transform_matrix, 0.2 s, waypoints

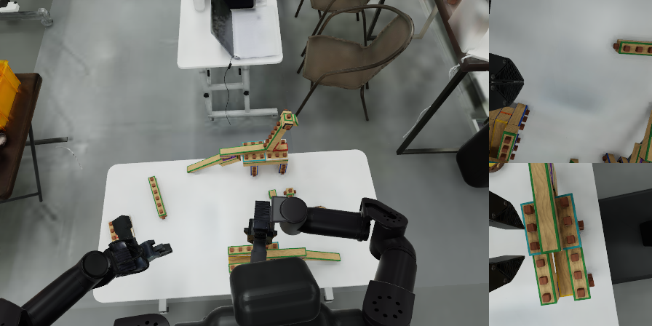R 318 -21 221, -1 0 -100, 17 99 0, 33. L 308 297 232, 27 -36 -89, 31 -84 44, 0. Camera 7 38 1464, 45 -2 -89, -7 -100 -1
right matrix: -0.985 0.171 -0.005 0.318 0.171 0.985 0.002 -0.021 0.005 0.001 -1.000 0.221; gripper: 0.033
left matrix: 0.910 0.314 0.270 0.308 0.398 -0.843 -0.362 0.297 0.114 0.436 -0.892 0.232; gripper: 0.000

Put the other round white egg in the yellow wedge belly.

right matrix: -0.983 0.183 -0.002 0.329 0.183 0.983 0.003 -0.041 0.002 0.003 -1.000 0.224
left matrix: 0.912 0.317 0.261 0.308 0.396 -0.848 -0.352 0.297 0.110 0.424 -0.899 0.232
